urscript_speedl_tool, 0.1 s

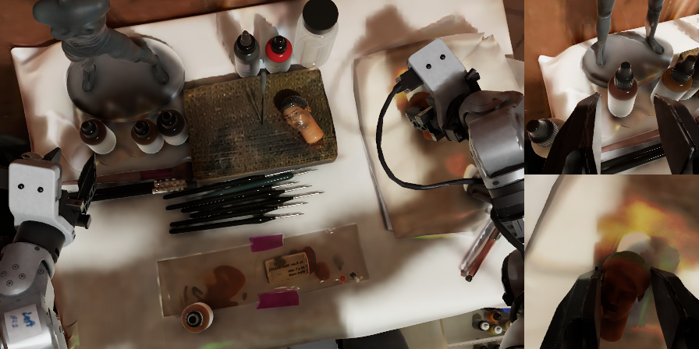R 210 843 231, -24 91 34, 82 0 57, 34. L -219 764 145, 15 47 87, 99 -1 -16, 37. Camera 870, 0 99 16, 100 0 0

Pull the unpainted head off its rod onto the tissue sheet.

speedl(in_tool([0.000, 0.000, 0.000, 0.00, 0.00, 0.00]), a=5) # right
rq_move(88) # right
speedl(in_tool([0.002, -0.003, 0.067, 0.00, 0.00, 0.00]), a=5) # left
rq_move(138) # left
